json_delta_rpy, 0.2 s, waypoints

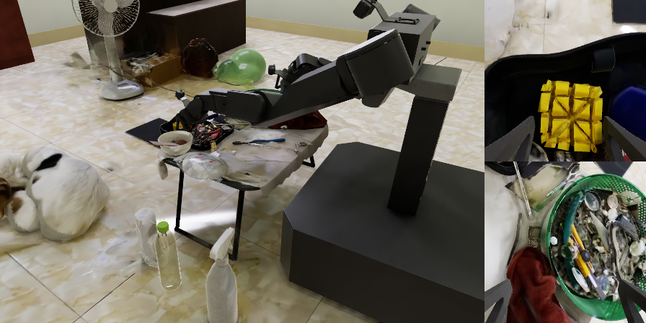R 451 -223 126, 59 1 -81, 48 -81 34, 99. L 710 55 39, 65 -2 -76, -6 -100 -2, 65. Camera -177 1059 675, 45 -73 -52, -85 -53 0

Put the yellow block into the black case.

{"left": {"position": {"x": 3.7, "y": 3.5, "z": 4.5}, "rotation": {"roll": -0.7, "pitch": -0.1, "yaw": 0.7}, "grip": 0.70}}
